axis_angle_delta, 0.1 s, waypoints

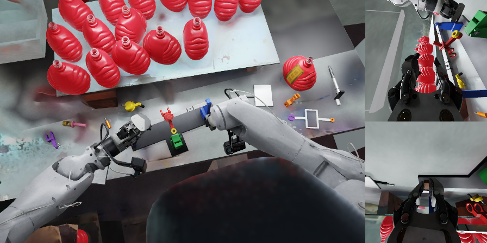R 458 -162 43, 24 2 -97, -11 99 -1, 13. L 460 70 192, 39 -92 -6, -8 3 -100, 31. Camera 163 35 1042, 31 -8 -95, -26 -97 0

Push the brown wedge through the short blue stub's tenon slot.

right position: -0.1 0.0 0.0; rotation: 0.21 0.72 0.66 0.7; gripper: 2.5
left position: 0.0 0.0 0.0; rotation: 0.62 -0.57 0.53 0.4; gripper: 3.2
